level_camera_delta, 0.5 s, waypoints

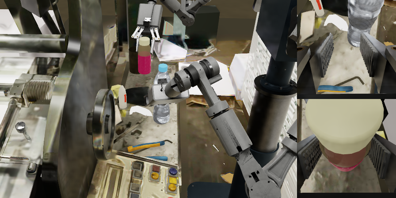R -14 518 1166, -14 74 -66, -98 0 21, 51. L 35 545 816, -13 67 73, 99 0 17, 34. Camera 699, 0 55 84, 100 0 0

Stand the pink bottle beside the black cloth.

R514513489501497499490 L500500500500500500502
